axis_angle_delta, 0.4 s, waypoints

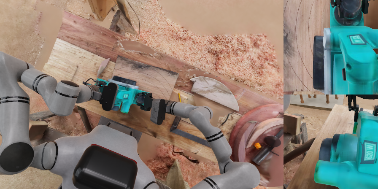R 229 -39 127, -20 67 -72, 96 29 1, 45. L 210 136 179, 1 -8 -100, -99 -12 0, 34. Camera 322 -4 920, -8 -4 -100, 39 -92 0

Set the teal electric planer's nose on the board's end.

right position: 0.0 -2.1 -0.1; rotation: -0.85 0.51 0.14 0.8; gripper: 0.0
left position: 0.3 -1.8 0.0; rotation: -0.64 -0.55 -0.54 0.3; gripper: 3.4
